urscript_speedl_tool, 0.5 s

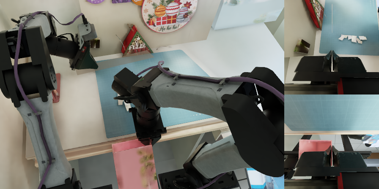R 29 677 259, -1 100 2, 98 1 20, 3. L -150 660 534, 83 53 17, 27 -11 -96, 2. Camera 706, 1 85 53, 100 -2 0

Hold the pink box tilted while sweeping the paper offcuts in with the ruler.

speedl(in_tool([-0.001, 0.000, 0.000, 0.00, 0.00, 0.00]), a=5) # right
rq_move(255) # right
speedl(in_tool([0.000, 0.000, 0.000, 0.00, 0.00, 0.00]), a=5) # left
rq_move(255) # left
